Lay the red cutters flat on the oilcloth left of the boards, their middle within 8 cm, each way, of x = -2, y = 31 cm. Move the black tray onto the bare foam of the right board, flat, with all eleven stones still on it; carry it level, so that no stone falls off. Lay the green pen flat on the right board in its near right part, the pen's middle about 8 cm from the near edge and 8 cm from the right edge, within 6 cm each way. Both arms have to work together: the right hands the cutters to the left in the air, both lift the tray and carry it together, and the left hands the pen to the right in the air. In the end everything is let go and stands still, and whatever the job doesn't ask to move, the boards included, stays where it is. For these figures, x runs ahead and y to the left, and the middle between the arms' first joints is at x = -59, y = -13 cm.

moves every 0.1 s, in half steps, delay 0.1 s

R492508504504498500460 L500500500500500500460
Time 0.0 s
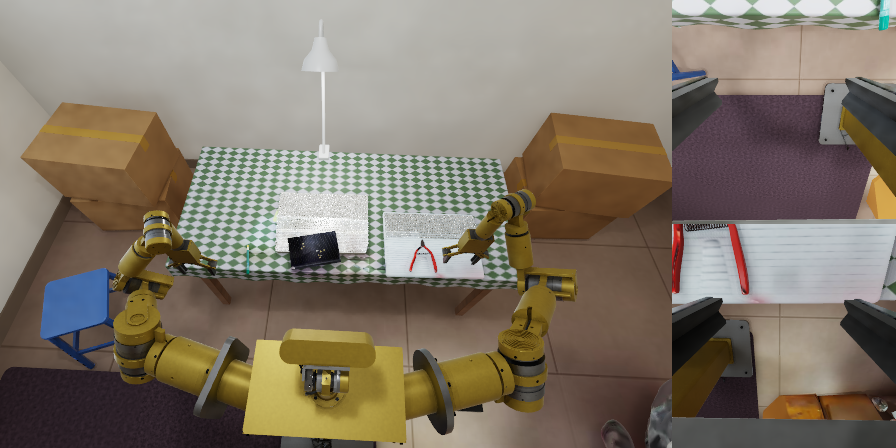C560 R618801387499600502600501496091e652750347 L380801374500600499600500496092e342754349

R484522503504498500460 L496502498500500502460
R488520499502498500460 L496502498500500502460e472476493
R488520499502498500473e518494491 L498500498500500500478e464466492
R484524503504496500489e520492489 L486498499500498502494
R488526501504496498500 L490500500
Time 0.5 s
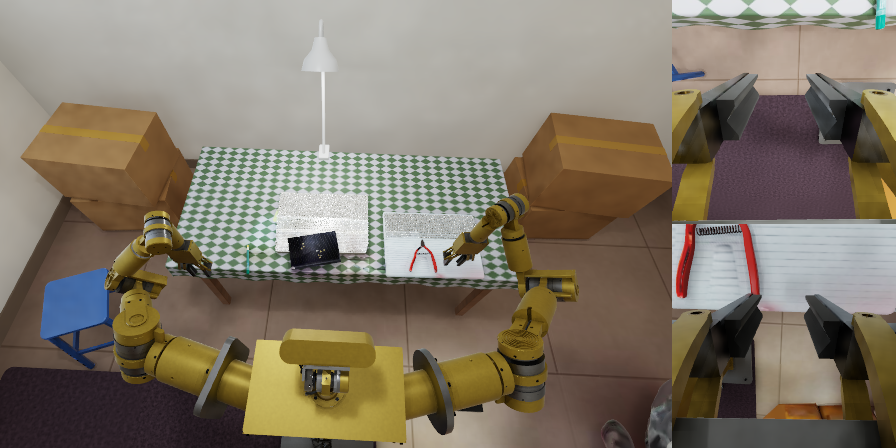C560 R614804389498600507600502500036e653751345 L381801374500600499600500495040e339750349

R490522500 Le476474495
R488522499502498500500 Le470466493
R484524501504496500500e508502492 L492498500
R482528501504496498500e508502492
R490520500
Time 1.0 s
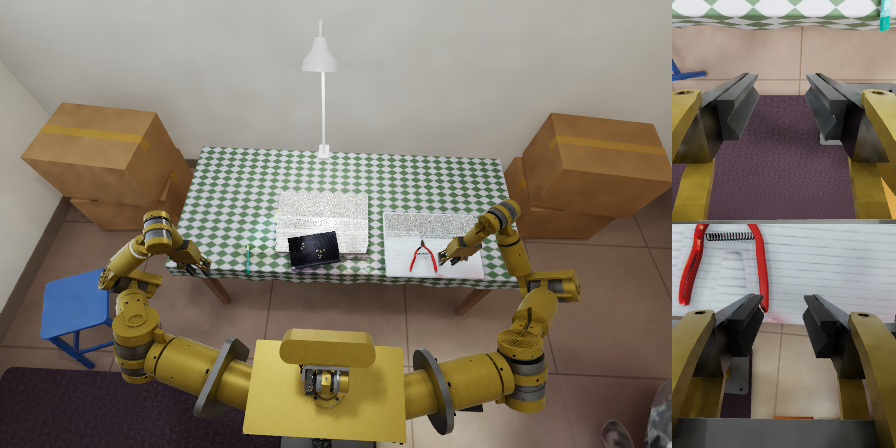C560 R611808390498599512600502503035e654752343 L380801374500600499600500496040e337748348

R490520500502498500500 Le482478495
R486524503504496500500 Le482478495
R488524501504498500500 L494500500
R486522499502498500500
R492516496
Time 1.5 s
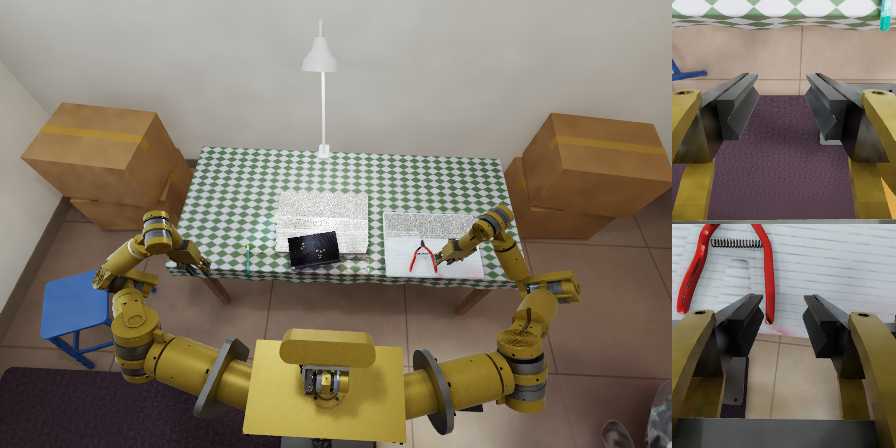C560 R608813393499598518600500507035e655753342 L380801374500600499600500496040e334745347

R494516496500500500500
R496520500
R498522498500500500500
R496518496e508498496
R496518496e506496498 Le494488500
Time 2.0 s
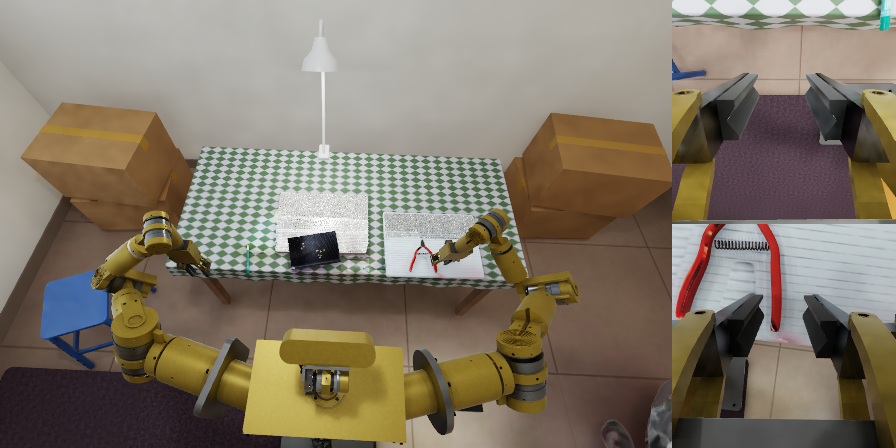C560 R605816393498598520600500508035e654755341 L380801374500600499600500496040e334745347

R500516498500500498500 Le492488498
R498514498
R500514496
R498514498
R498512496
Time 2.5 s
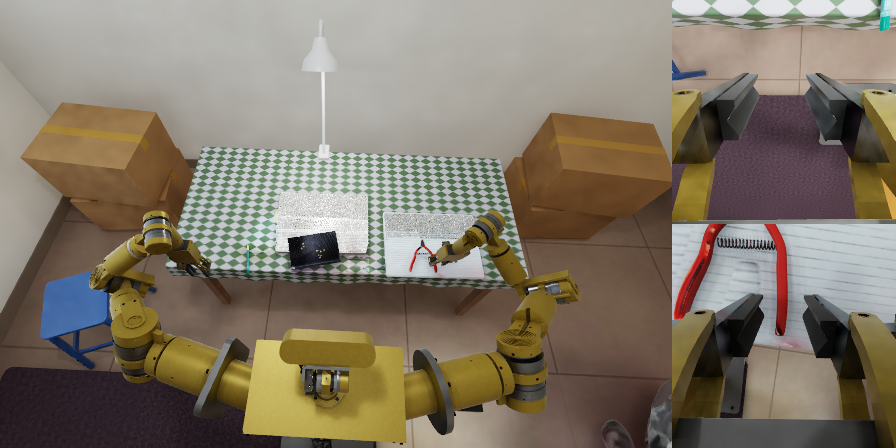C560 R605818394499598521600500509035e655755340 L380801374500600499600500496040e333744347

R500510496
R502512496e508496496
R502512496e510494496
R502510496
R502510498
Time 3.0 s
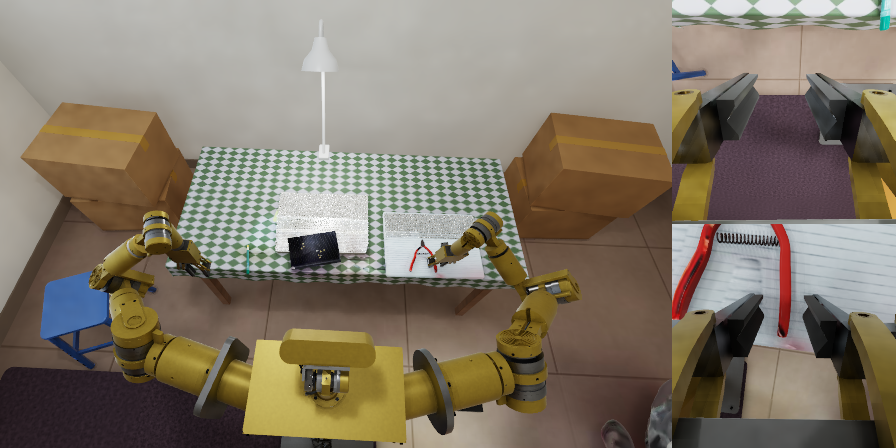C560 R604820394498598521600500510035e655755340 L380801374500600499600500496040e333743347

R502510496
R500510496
R500512496
R500512496
R502510496
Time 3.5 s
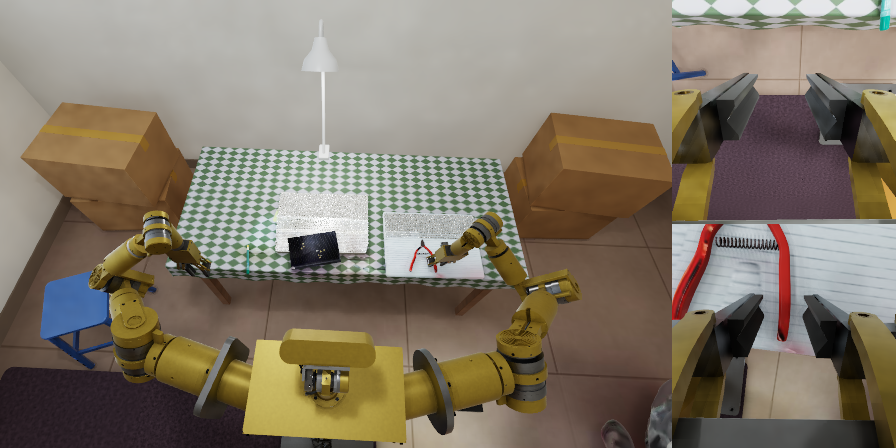C560 R604821395498598521600500509035e655755340 L380801374500600499600500496040e333743347

R502510496e508496498
R502512496e508494498
R504510496
R502508498
R502506498
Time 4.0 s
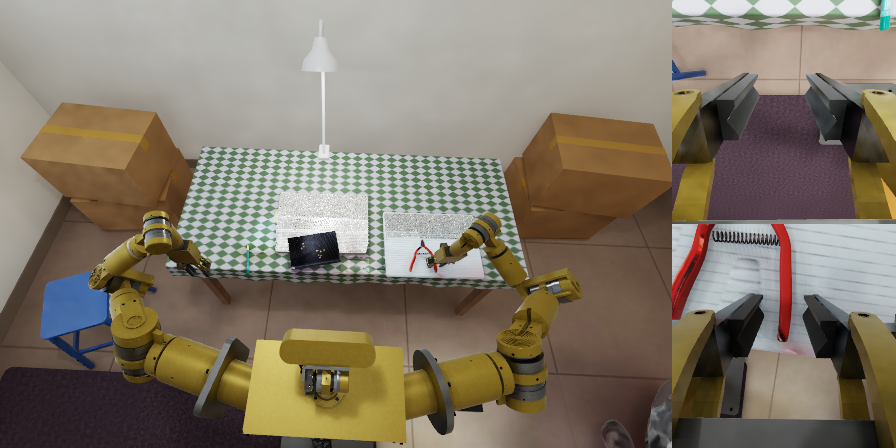C560 R604822395498598521600500510035e656754340 L380801374500600499600500496040e333743347

R502506496
R502506496
R502506494
R500504496
hold
R500502500500500500466
R502500500500500500466
R502500498500500500479
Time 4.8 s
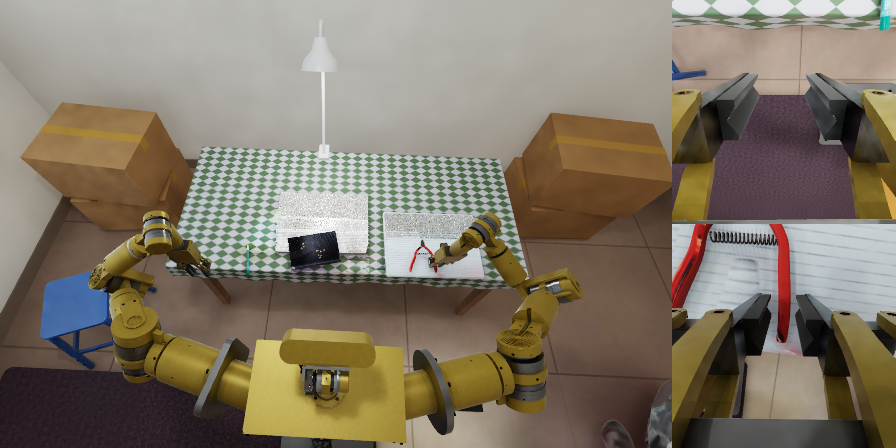C560 R604823395498598521600500509017e656754340 L380801374500600499600500496040e333743347

R500500500500500500490
R500500500500500500490
R500500500502500500490
R500488500
R502478500
R514466501502492500490
